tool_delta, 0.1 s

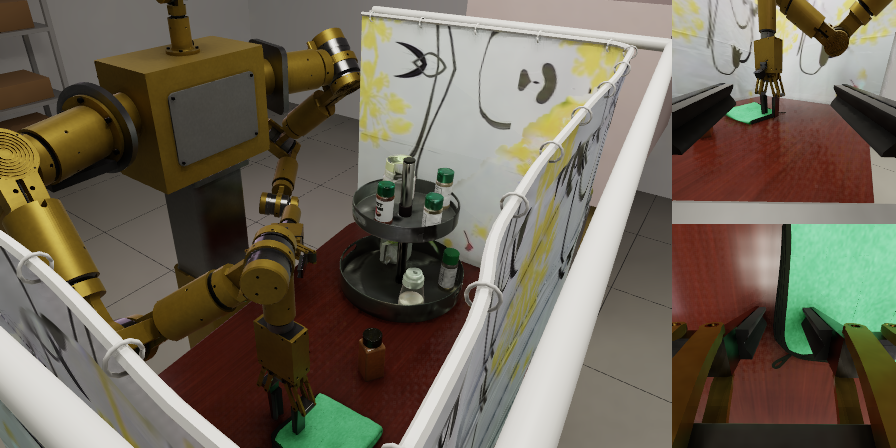R -87 782 617, 0 100 0, 79 0 -61, 39. L -130 671 900, -3 -10 -99, -100 0 3, 91. Camera 803, 0 52 86, 100 0 0

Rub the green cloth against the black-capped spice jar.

R500500500500500500497 L498501499500500500500
